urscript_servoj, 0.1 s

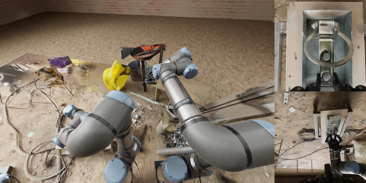R joints 276 -87 -95 -88 142 93, 458 -35 556, -8 78 -63, -100 -7 4, 0. L joints -31 -93 -130 -58 83 145, 329 384 191, 2 -22 -98, -100 -9 0, 24. Camera -114 27 1090, 68 -2 -73, -5 -100 -3
servoj([4.8165, -1.5182, -1.6573, -1.5376, 2.4701, 1.6193]) # right
rq_move(255) # right
servoj([-0.5389, -1.6260, -2.2629, -1.0044, 1.4413, 2.5243]) # left
rq_move(186) # left

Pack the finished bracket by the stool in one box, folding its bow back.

servoj([-0.5486, -1.6688, -2.2985, -0.9076, 1.4536, 2.5208]) # left
rq_move(254) # left
